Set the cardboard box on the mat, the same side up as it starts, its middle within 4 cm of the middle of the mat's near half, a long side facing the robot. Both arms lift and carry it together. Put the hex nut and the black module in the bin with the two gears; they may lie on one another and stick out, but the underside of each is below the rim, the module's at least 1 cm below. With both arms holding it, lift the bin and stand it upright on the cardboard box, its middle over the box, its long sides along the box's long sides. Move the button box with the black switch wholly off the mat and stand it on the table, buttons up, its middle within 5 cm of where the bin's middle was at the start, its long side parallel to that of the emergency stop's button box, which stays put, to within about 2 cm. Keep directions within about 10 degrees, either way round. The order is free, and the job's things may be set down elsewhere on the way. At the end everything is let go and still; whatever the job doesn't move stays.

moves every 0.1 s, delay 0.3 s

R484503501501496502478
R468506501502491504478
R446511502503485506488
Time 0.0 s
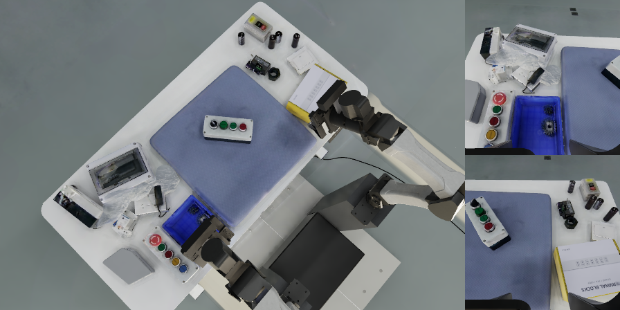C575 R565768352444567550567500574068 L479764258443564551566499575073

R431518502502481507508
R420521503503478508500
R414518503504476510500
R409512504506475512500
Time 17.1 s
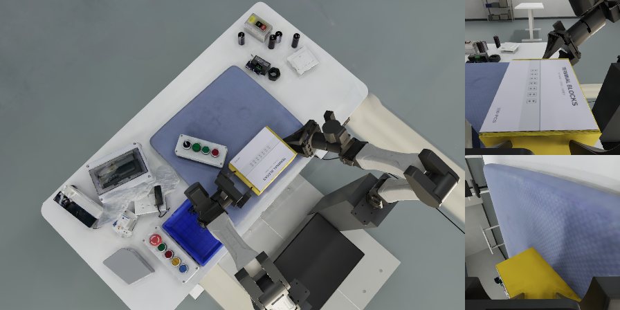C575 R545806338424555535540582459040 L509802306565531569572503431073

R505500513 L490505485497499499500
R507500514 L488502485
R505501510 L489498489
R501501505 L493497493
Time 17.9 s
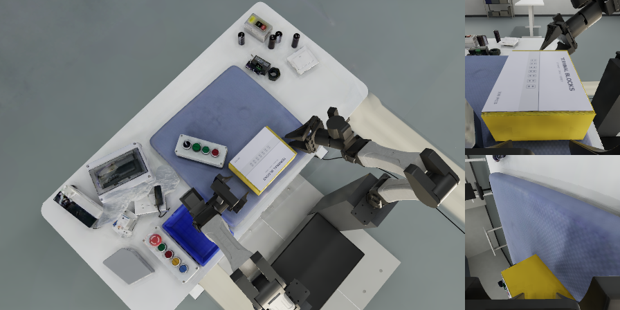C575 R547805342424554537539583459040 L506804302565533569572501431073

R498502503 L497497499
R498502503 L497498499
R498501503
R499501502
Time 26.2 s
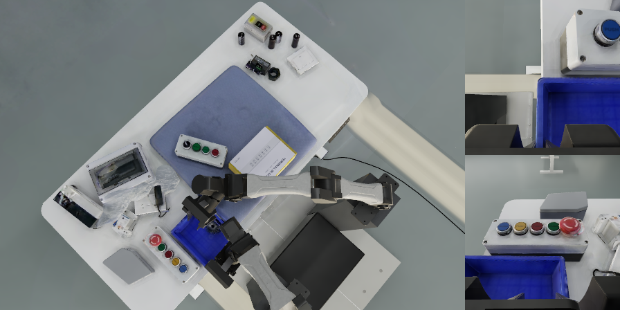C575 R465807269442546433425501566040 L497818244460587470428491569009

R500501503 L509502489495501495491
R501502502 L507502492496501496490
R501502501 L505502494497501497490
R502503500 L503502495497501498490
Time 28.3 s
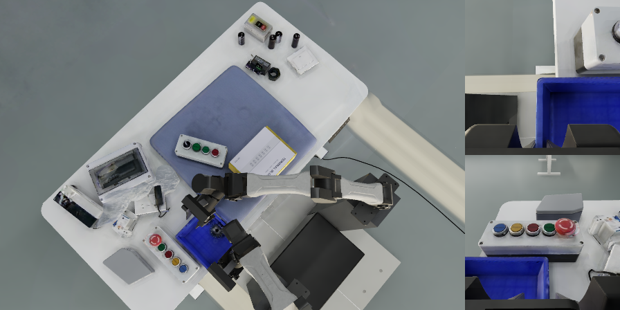C575 R464807270440546434426501567040 L501818240464587466428498570011

R488525493
R491530495
R495528495
R494521495
R494510496500500504500
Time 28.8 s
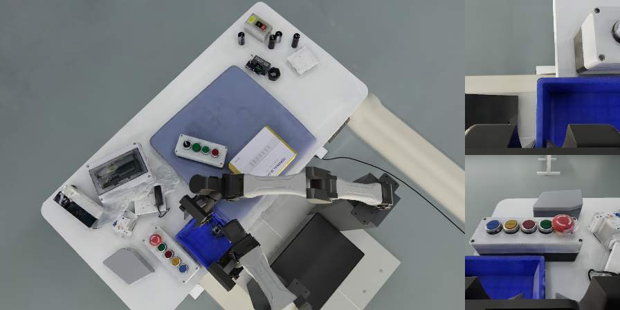C575 R462815270441547434426502568040 L501818240465587466428499570011

R496506496500500503500
R498505496500501502460
R499506496500501501460
R500506496500500500474
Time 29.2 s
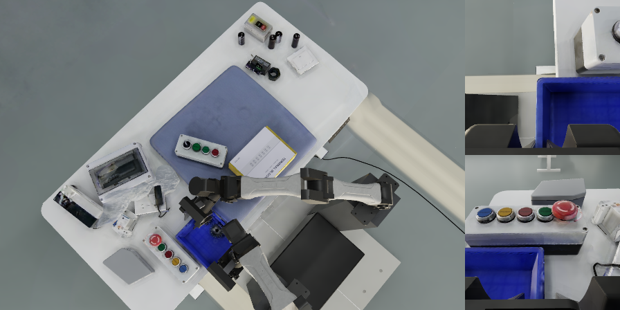C575 R461818269440546434426501568040 L501818240465587466428499570011

R498505499501501501488
R498505499501501502489
R498505499502500502489
R499493500 L499492500
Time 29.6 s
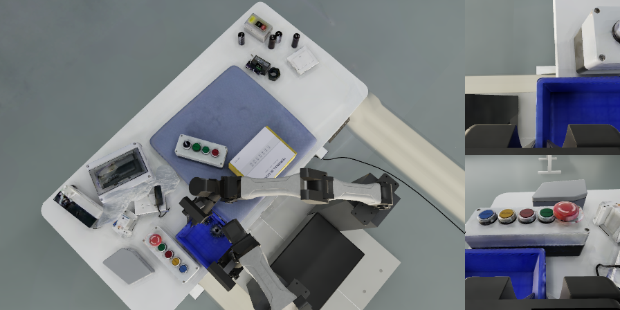C575 R461818268441545433426503567012 L501818240465587465428499570011

R499482500 L499484500
R499475500 L498477499
R498468500503500502490 L497472499
R495468502503501504490 L495476502503500502490
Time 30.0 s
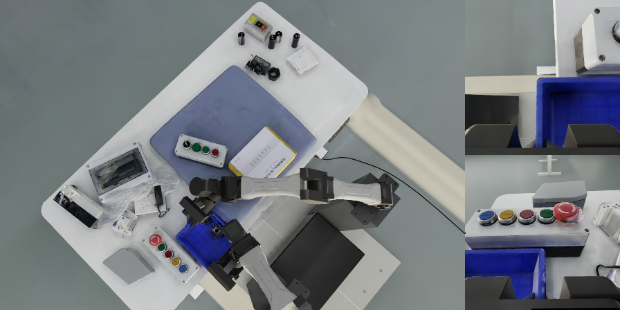C575 R461818268441544433426504567012 L501817239465587464429500570011

R491468505503501507490 L493480506505501504490
R488468507504501510490 L489484509506500506490
R486468508504500511490 L488485511507500506490
R486468508504500511490 L487485512507500506490
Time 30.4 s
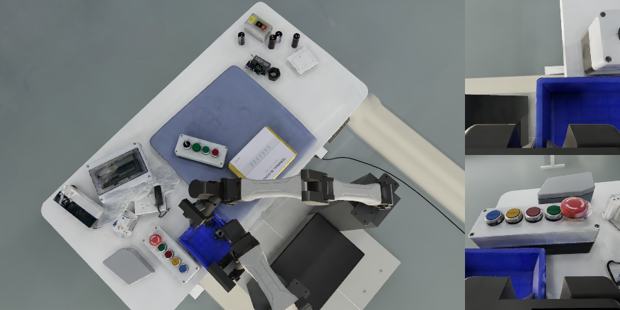C575 R465818265445548432427511567012 L504814237470587460429508570011

R486468508504500511490 L487486512507500506490
R486469507504500512490 L487488512507500507490
R487474507504500511490 L488491512506500506490
R489479506503500509490 L491494512506499505490
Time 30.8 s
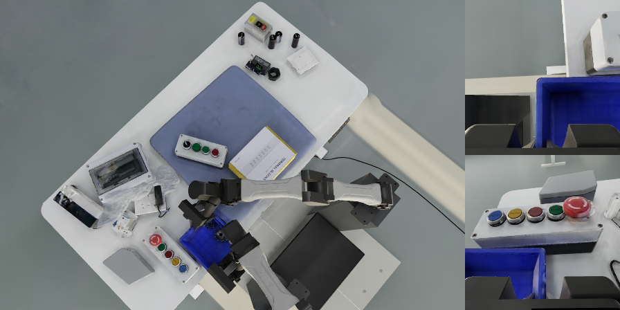C575 R465817265445549432427511567012 L504813236470587461430508571011

R490480506503500509490 L492496511505499504490
R492483505502500507490 L493497510505499504490
R494488503501500505490 L495499508504499503490
R496491501500500504490 L497500506503499502490
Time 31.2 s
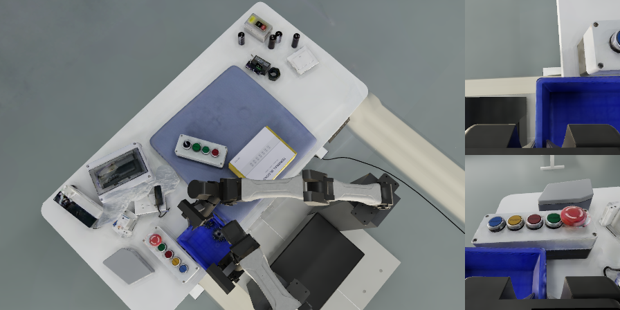C575 R463814266443548433426506567012 L502810237467586462430504571011

R497494499 L498501504
R498495499 L499501503
R500497498 L501501503
R501499497 L502501502
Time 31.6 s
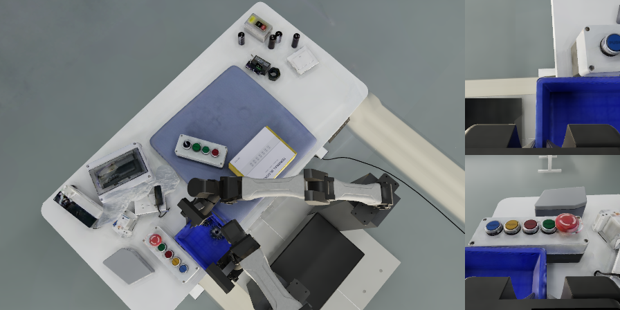C575 R461811268441547434426502567012 L501810238464586464430500571011

R501499497 L502501502
R501500497 L502501501
R502501497 L502501501
R502501497 L502501501
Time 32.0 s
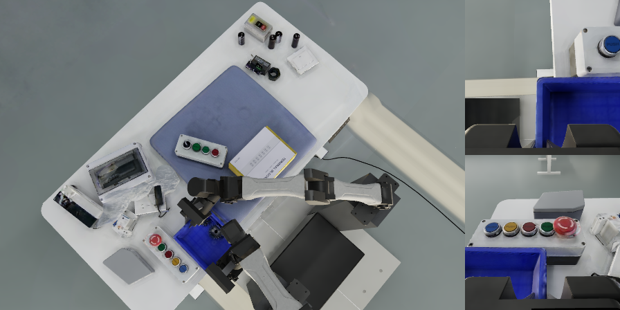C575 R461811268440546434426501567012 L500810239464586464429499571011

R502501497 L503501501
R502501498 L502501501
R502501498 L502501501
R502501498 L502501501
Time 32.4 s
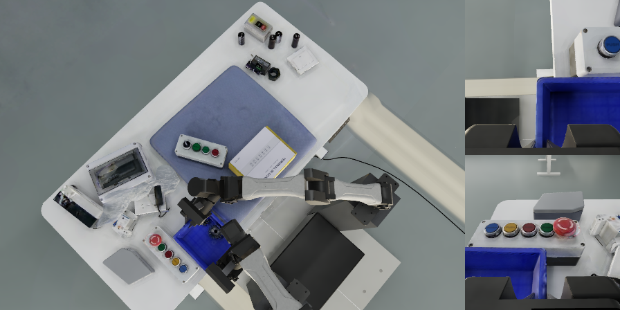C575 R461810268440545434426500567012 L500810239464586464429499570011

R504482501499502498490 L501484500500502499490
R506463505499504499490 L500467500500504499490
R513443514500510499490 L500448501500510499490
R519430521500514499490 L499437502500516500490
R531441532500523498490 L499446503499524500490
R539459539498529496490 L499460504497530500490
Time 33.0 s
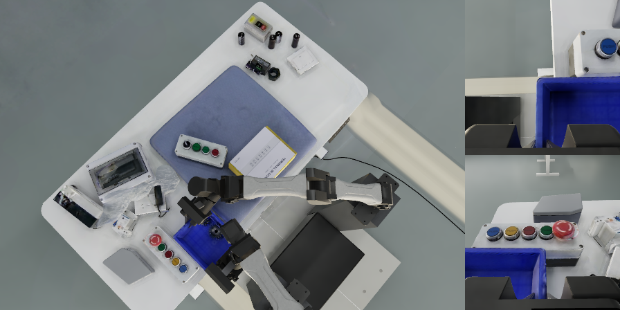C575 R462800270436545438430500572012 L500800240463587468432498573011

R545477542496533494490 L498474505494535500490
R542483543495534495490 L492478507493536501490
R542481544496536498490 L487478513493537504490
R544478545496536499490 L485477520494538506490
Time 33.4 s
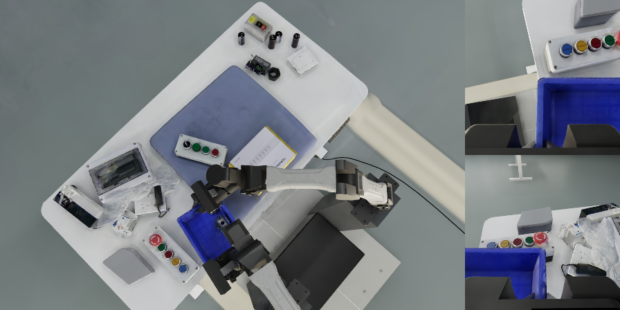C575 R473785282422546457450498587012 L502786243459589481452496588011

R550481551497537499490 L488480532495538507490
R554486557497537499490 L490484542496537507490
R559496562497536498490 L495492554495536506490
R561503563496535497490 L498498560495535506490
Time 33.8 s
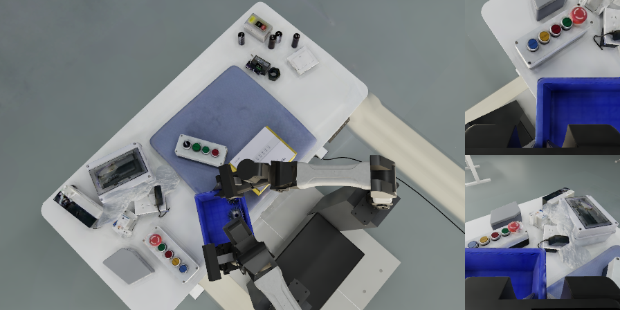C575 R488777296412545486483498599012 L502778248455589497487497599011

R562507562496535497490 L501501565495534506490
R563507559496534497490 L502501567496533507490
R564507556495534497490 L503500569496533507490
R564507554495534497490 L505501571496533507490
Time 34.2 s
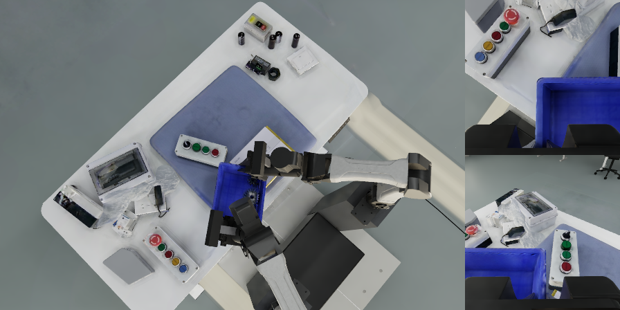C575 R509772316412543519520498598012 L505774267456589515525496597011

R559511546495531496490 L505503565496530507490
R553515538494527494490 L504506559495527507490
R539528525494520494490 L501518541495520507490
R527540516493514493490 L498529527494514507490
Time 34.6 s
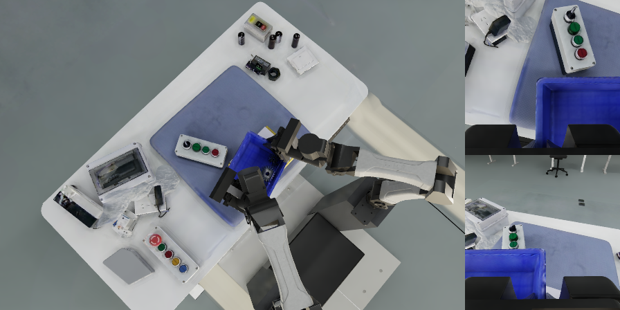C575 R529768335422540549553500585012 L509771291463587532556494583011

R515553505493507493490 L495540511493508507490
R507557502493504493490 L492545505493504507490
R504557501495502493490 L491547504495502507490
R502554502496501493490 L490545504496501508490
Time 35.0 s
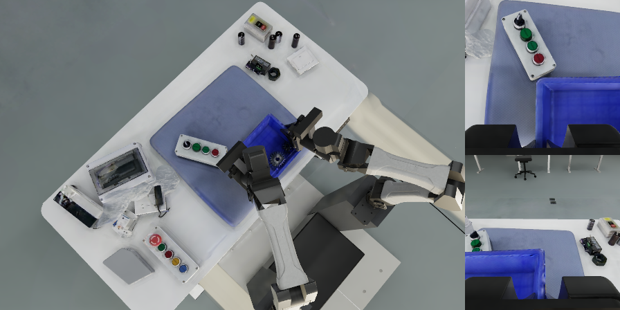C575 R539772343431540561567501574011 L512775302469587538569494572011

R498542502496501494490 L488534504497501509490
R496531501496500495490 L487521503498500509490
R497519501497500496530 L487509502498500510529
R497515500496500496530 L488505501498500509529
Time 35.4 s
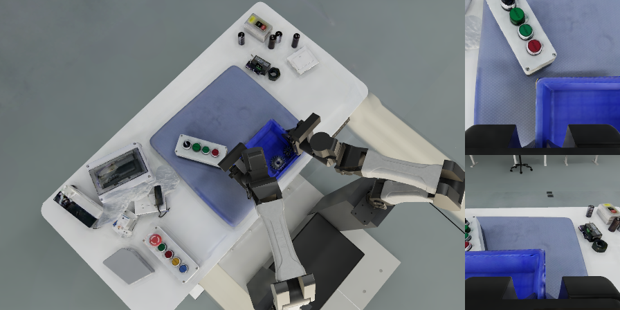C575 R541784343434543562568501573011 L513787302472589536571494570011

R498516498496499495527 L488506499497499509526
R503526496493499491505 L486505500498497508505
R506531494492499489500 L484505500499495508500
R507533494491500488500 L484505501499495508500
